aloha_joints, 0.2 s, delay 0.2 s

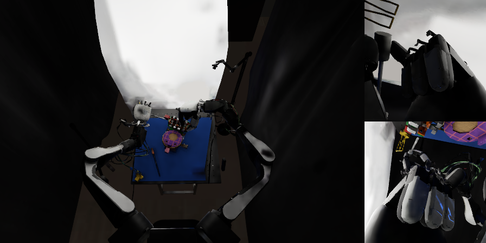R joints 5 -73 88 50 -47 -97, 451 -43 208, -67 56 -49, -68 -73 11, 26, tips 47 100 66, 49 48 71, 27 75 4, 40 74 -11, 54 71 -26. L joints 36 -74 80 -37 -57 117, 615 210 106, 56 -29 -78, 73 -27 62, 18, tips 31 -96 70, 28 -55 72, 13 -73 13, 26 -76 -3, 41 -77 -14. Camera -139 -24 1206, 53 0 -85, 0 -100 0
[0.626, -1.290, 1.405, -0.652, -1.003, 2.037, 0.19, 0.031, -0.096, 0.070, 0.028, -0.055, 0.072, 0.013, -0.073, 0.013, 0.026, -0.076, -0.003, 0.041, -0.077, -0.014, 0.092, -1.278, 1.529, 0.881, -0.827, -1.691, 0.27, 0.047, 0.100, 0.066, 0.049, 0.048, 0.071, 0.027, 0.075, 0.004, 0.040, 0.074, -0.011, 0.054, 0.071, -0.026]

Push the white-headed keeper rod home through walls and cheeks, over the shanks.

[0.621, -1.300, 1.385, -0.662, -1.009, 2.066, 0.00, 0.031, -0.096, 0.070, 0.028, -0.054, 0.072, 0.013, -0.073, 0.013, 0.026, -0.076, -0.003, 0.041, -0.077, -0.015, 0.092, -1.278, 1.529, 0.881, -0.827, -1.691, 0.32, 0.047, 0.100, 0.066, 0.049, 0.048, 0.071, 0.027, 0.075, 0.004, 0.040, 0.074, -0.011, 0.054, 0.071, -0.026]
